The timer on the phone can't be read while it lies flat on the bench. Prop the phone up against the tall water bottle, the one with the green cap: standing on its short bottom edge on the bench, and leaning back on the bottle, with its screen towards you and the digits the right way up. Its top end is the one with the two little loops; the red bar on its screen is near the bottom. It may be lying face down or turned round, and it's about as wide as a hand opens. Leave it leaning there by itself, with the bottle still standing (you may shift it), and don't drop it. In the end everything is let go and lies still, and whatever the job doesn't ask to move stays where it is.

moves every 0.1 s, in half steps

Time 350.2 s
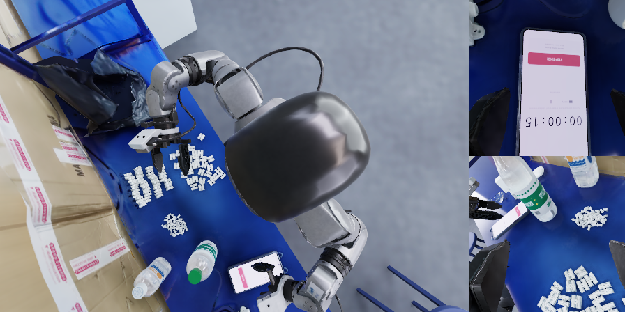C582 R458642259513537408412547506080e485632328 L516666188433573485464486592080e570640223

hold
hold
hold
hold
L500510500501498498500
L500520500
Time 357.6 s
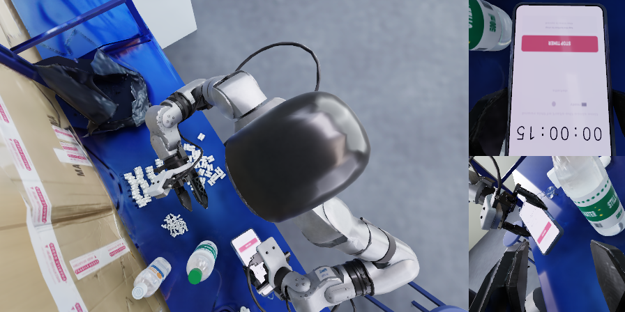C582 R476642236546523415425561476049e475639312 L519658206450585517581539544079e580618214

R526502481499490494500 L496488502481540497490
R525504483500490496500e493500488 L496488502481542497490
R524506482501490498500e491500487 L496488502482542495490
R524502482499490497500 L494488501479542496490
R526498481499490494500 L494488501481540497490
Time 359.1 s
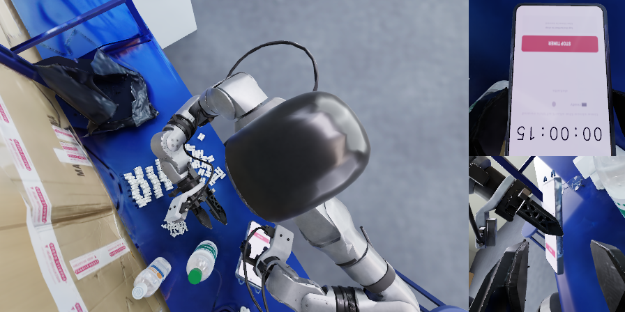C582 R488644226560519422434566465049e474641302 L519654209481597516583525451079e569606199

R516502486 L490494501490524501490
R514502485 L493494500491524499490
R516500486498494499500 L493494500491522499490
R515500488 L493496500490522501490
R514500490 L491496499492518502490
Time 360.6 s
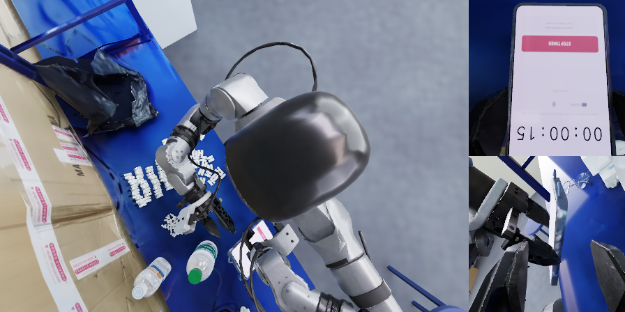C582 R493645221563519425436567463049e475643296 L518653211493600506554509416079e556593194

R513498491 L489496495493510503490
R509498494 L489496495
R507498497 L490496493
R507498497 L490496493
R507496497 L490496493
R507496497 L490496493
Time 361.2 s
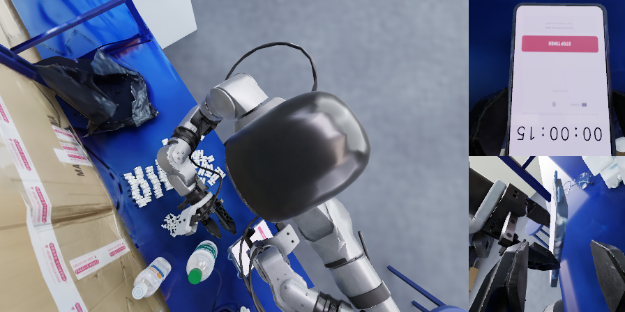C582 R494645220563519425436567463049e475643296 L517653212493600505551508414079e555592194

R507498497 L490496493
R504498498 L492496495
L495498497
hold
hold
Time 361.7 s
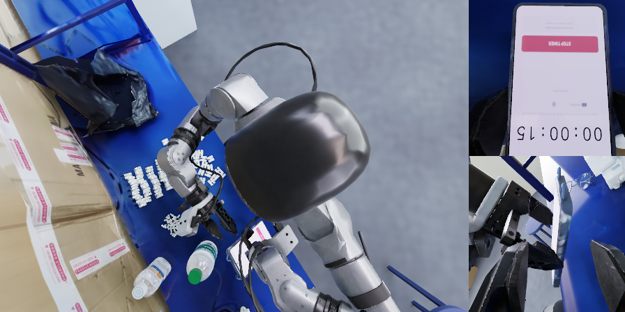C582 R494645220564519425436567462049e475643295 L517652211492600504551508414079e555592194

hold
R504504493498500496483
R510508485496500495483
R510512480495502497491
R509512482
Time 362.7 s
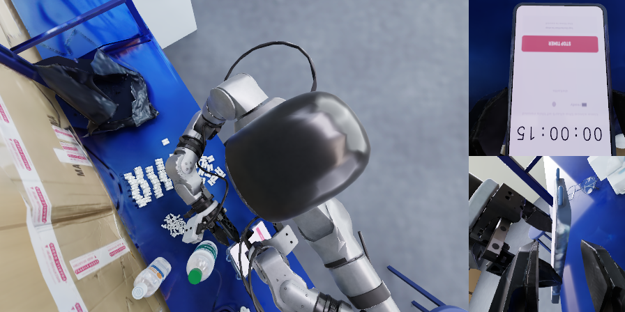C582 R498648215565514425438567459033e478644293 L516652211492600504551508414079e555592194

R508504488
R507504490
R507504490
R504504491
R504504491497502501500
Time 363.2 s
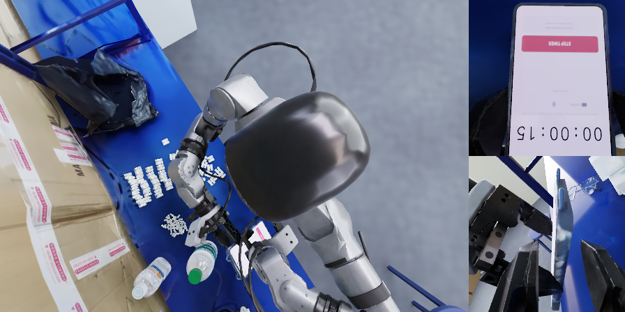C582 R499648213565514425438567459033e479645291 L516652211492600504551508414079e555592194

R504502491
R507502490
R508504491
R508504491
R505502492
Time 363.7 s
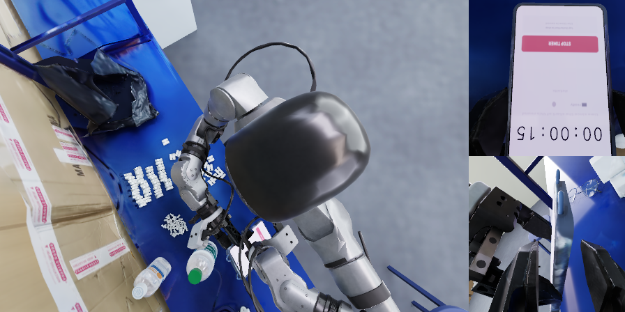C582 R500649211564513425438567459033e480645290 L516652211492600504551508414079e555592194

R505502492
R504502493
R503502495
hold
hold
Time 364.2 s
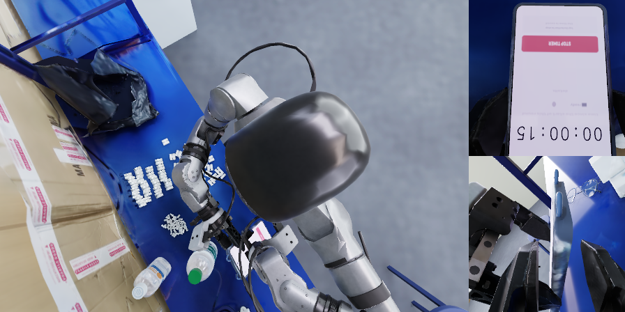C582 R501649210564513424438567459033e480645289 L516652211492600504551508414079e555592194

hold
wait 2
R500500500500500500468
R500500500500500500468
R500500500500500500482
R502498501500500500491
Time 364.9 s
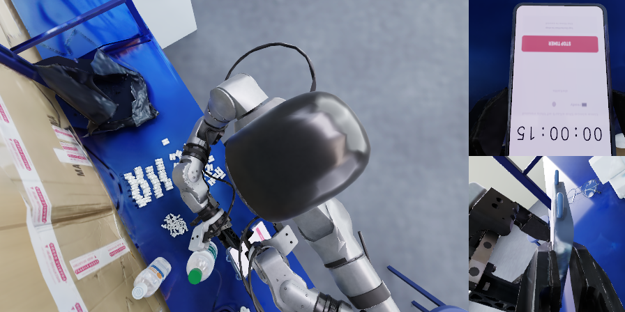C582 R501649210564513424438567459011e480645289 L516652211492600504551508414079e555591194

R502500501500500500491
R502500501500500500491
hold
hold
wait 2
L500500500500500500514
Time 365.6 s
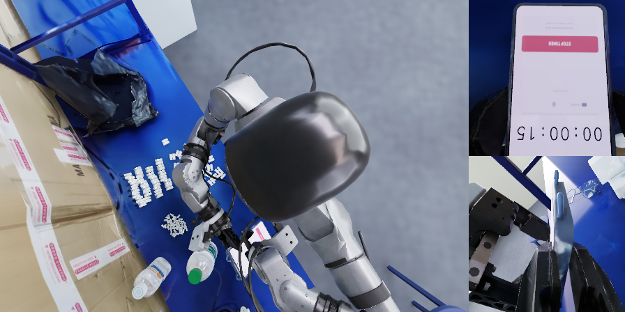C582 R501649210564514424437566459011e480645289 L516652211492600504551508414079e555592194

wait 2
R497494498
R497494498
R497494498
R497494498 L503488499
R498496499 L504476500
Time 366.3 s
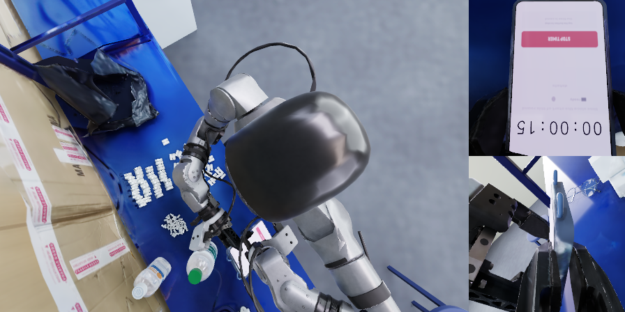C582 R501649210564514424437567459011e480645289 L516652211491600504551508414079e555592194

L506468502
L506476502
L506476502506496499500
L506472502507494500500
L504466500509492501500
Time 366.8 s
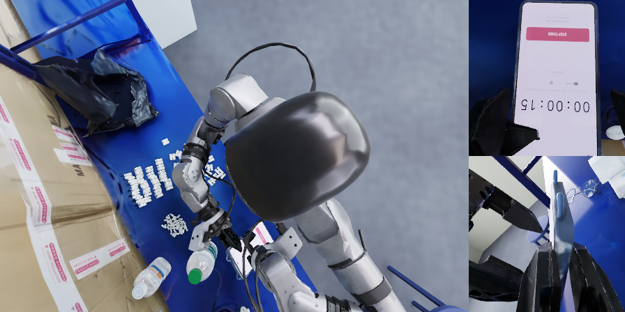C582 R501649210564514424437566459011e480645289 L517646211490599505553510416080e560596194

L504472500506494499500
R490500505493494507491 L504480498511488502500
R479502510486490517491 L505484496514484504500
R473504509486492522491 L504486493516482505500
R471504508486492522491 L504490493517480504500
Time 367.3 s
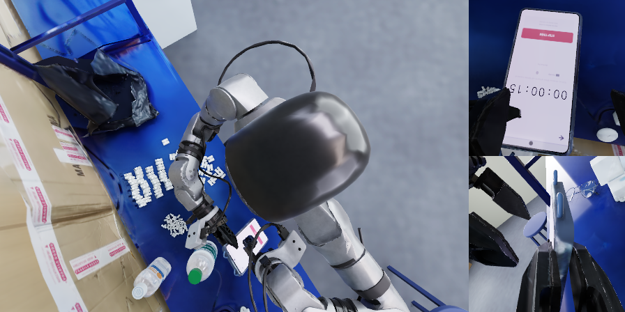C582 R498649212566514426435560453010e477643291 L518642210487598511560517422080e564602195

R471502508484492521491 L504494493519478503500
R470506507485492524491 L504496493519478503500e520506513
R472504506483494522491 L503496492518480505500e518498512
R472504506486494522491 L500494493516482505500
R472504506487496520491 L494490491513484509500
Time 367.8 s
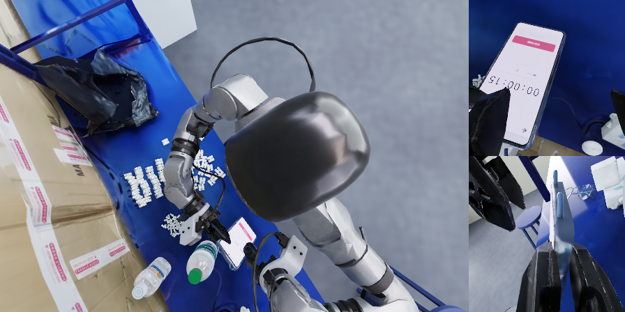C582 R493649214569516430431544442011e472641293 L520641208481596522572528436080e568604198

R475504503488496518491 L499494494513486506500
R480502501491498513491 L501496498511490505500
R480502501492498512491 L501498498511490502500
R480502501492498512491 L501498498511490502500e507488507
R476502501493498515491 L501498498511488502500e509486508
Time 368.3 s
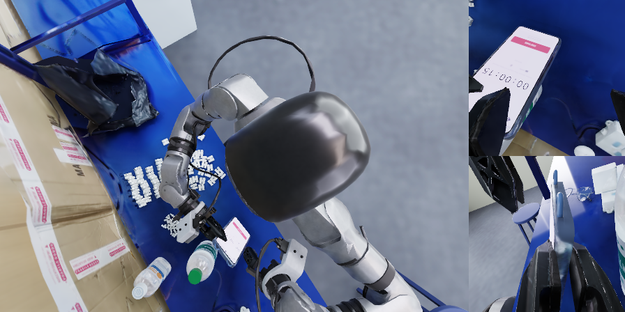C582 R490649214571516432431535437011e470640294 L520641208477593528576535445080e570606200

R478502500493498515491 L499496497509490504500
R478502500493498515491 L494494494506492506500
R481504500492500512491 L499496497508492503500
R480504501494500513491 L500496500508492503500
R481502500495500511491 L500496500508492503500
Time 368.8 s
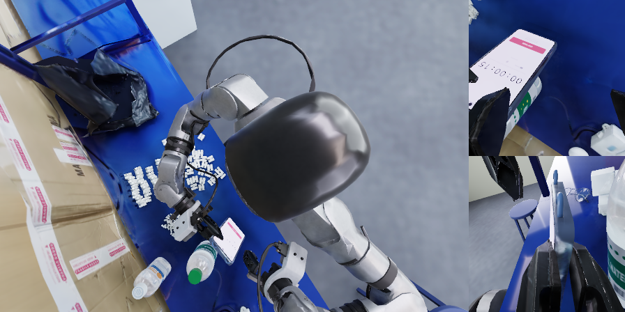C582 R488648215572517433431528433011e469639294 L520641207474592530578538451080e571605201

R484504499497500508491 L502498497512488503500
R488502497498502506491 L502496494517482504500
R488502497 L502496494520478506500e513496513
R491500496 L501496498516484505500e511492509
R491500496 L500494496513484506500
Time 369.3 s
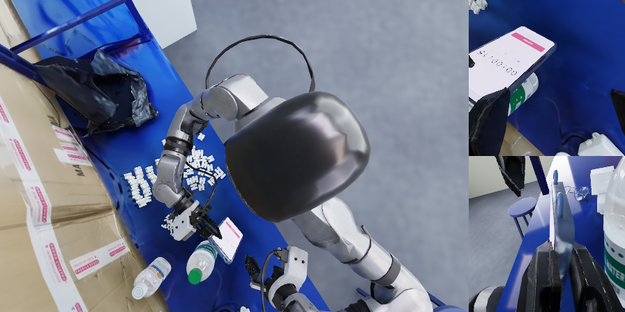C582 R487649215572519433431526433011e469638294 L521641206468588535582544465080e574605203

R491500496 L497492493516482508500
R494500498 L500494493519478507500
R496500500 L499496497516484505500
L502498501511492502500
hold
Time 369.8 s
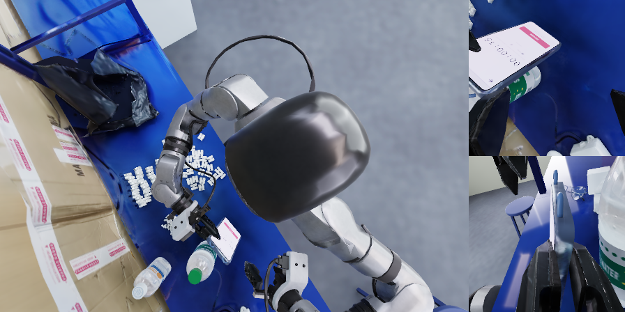C582 R486649215571520433430525433011e469638294 L521641204460584538584550477080e575606204

hold
L500498504
L500500504
hold
hold
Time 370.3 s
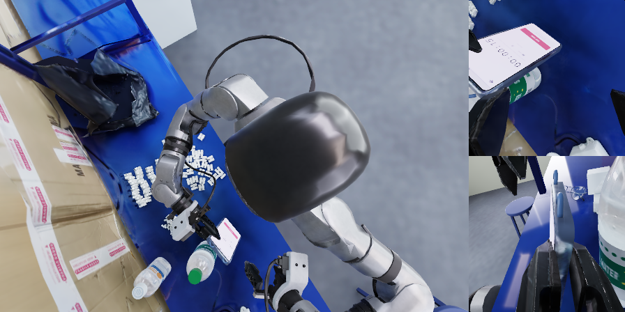C582 R486649215571520433430525433011e469638294 L521641205460583539584550478080e575606204

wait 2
R497504498
R494508494
R491510492
R493508493
R495506492
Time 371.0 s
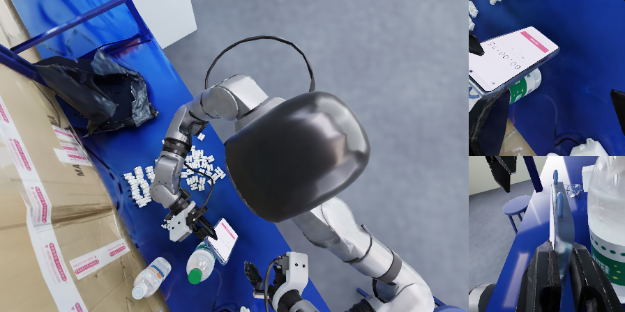C582 R484651214570520432429525434010e469638293 L521641205460583539584550478080e575606204

R497506493
R497506493
R499506494
R499506494
R497504493
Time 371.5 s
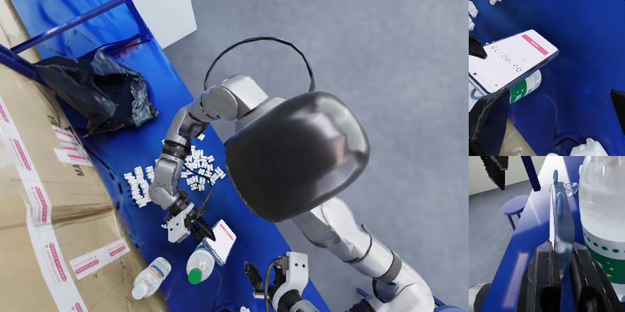C582 R483652213570520432429525434010e469638292 L521641205460583539584550478080e575606204

R497504493
R498504492
R500506493
R500506496
R501508498
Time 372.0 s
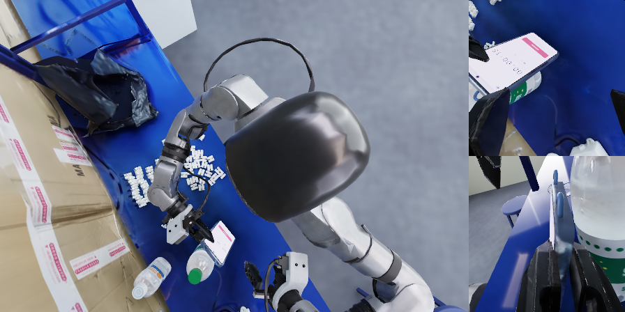C582 R482653212570520432429525434010e469638291 L521641205460583539584550478080e575606204

R501506498
R502506497
R503506499
R503506499
R503506499
R503506499
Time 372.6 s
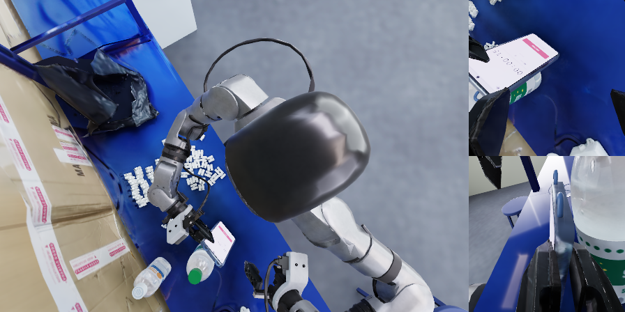C582 R482653212571519432430524433010e469638290 L521641205460583539584550478080e575606204

R503506499
R500504500
R500504500
R500504500
hold
hold
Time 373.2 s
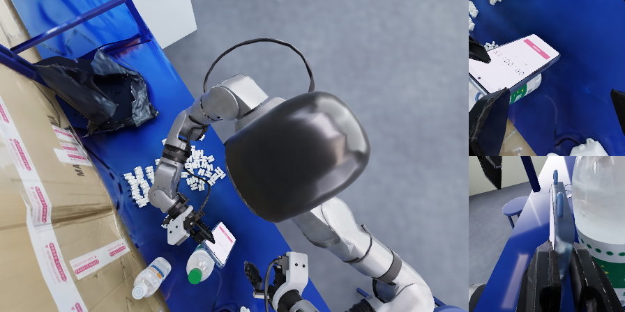C582 R483653211571519432430524433010e469638290 L521641205460583539584550478080e575606204

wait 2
R499502502500500500516
R499502502500500500516
R500500500498500499513
R500494500
R500494500
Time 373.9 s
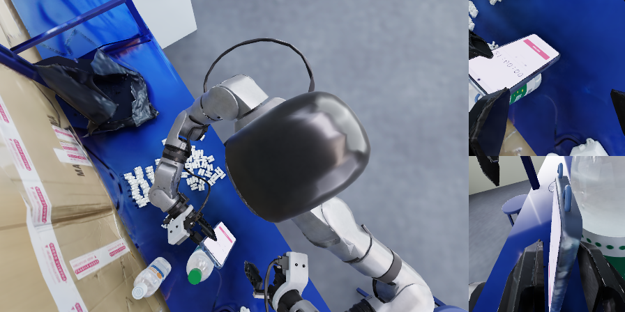C582 R483655212571520433430525433025e469638290 L521641205460583539584550478080e575606204

R501494498
R501496498
R500496500
hold
R493496507
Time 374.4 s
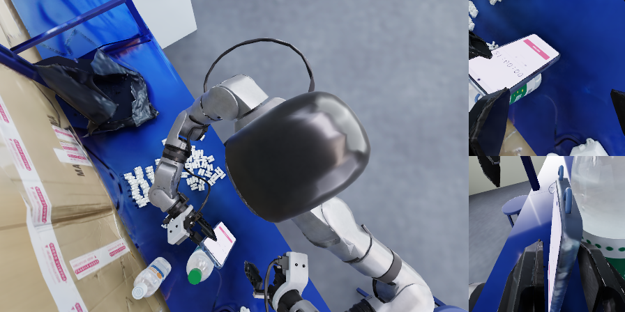C582 R483654212571519432430524433025e469638290 L521641205460583539584550478080e575606204

R485494516
R480494520
R479492522
R480492520
R480492520
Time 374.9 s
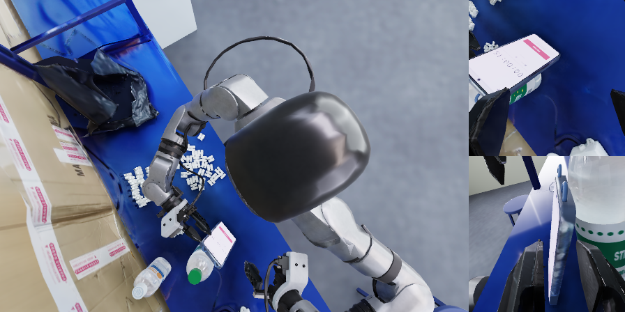C582 R479653216571519433430524433025e468637293 L521641205460583539584550478080e575606204

R482494517
R483494515
R488496511
R488498511
R488498511
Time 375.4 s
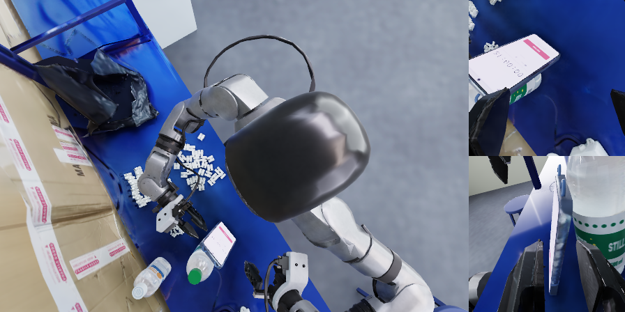C582 R476652219572519433430524433025e467636295 L521641205460583539584550478080e575606204

R485496512
R486496510
R486498510
R486498510
R486500510
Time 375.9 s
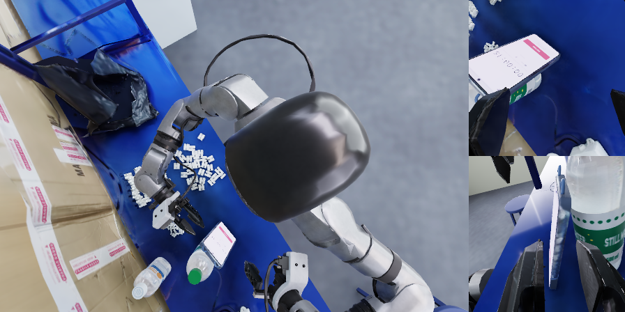C582 R474651221572519433430524432025e466636296 L521641205460583539584550478080e575606204

R489500510
R489500510
R487498509
R487498509
R487498509
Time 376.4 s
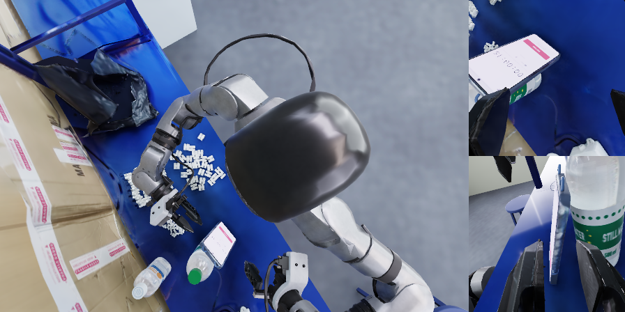C582 R473651222572518433431524432025e466635297 L521641205460583539584550478080e575606204

R487498509
R487498509
R487500509
R488500507
R491500503
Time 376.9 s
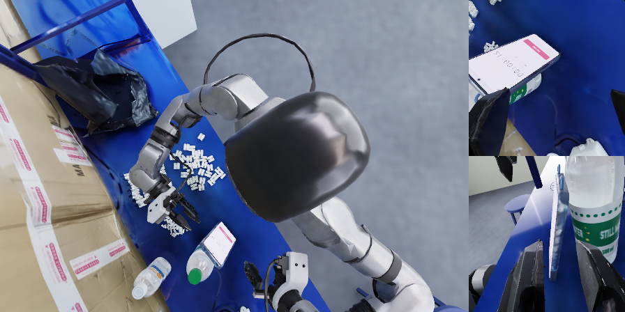C582 R472651223572518433431524432025e465635298 L521641205460583539584550478080e575606204

R493500503
R493500503
R493500503
R494500501
hold
hold
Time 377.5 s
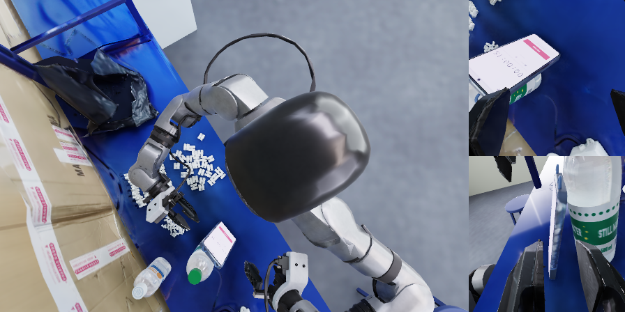C582 R471651224571518433430524433025e465635298 L521641205460583539584550478080e575606204

hold
hold
hold
hold
hold
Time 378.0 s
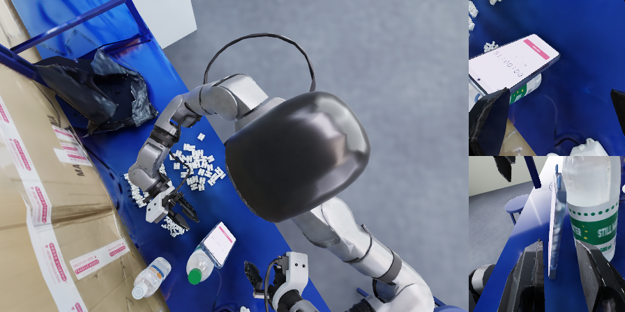C582 R471651224571518432430524433025e465634298 L521641205460583539584550478080e575606204

hold
hold
hold
hold
hold
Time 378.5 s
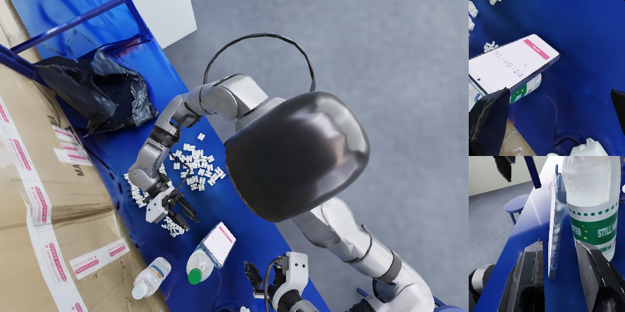C582 R471651224571519432430524433025e465634298 L521641205460583539584550478080e575606204

done
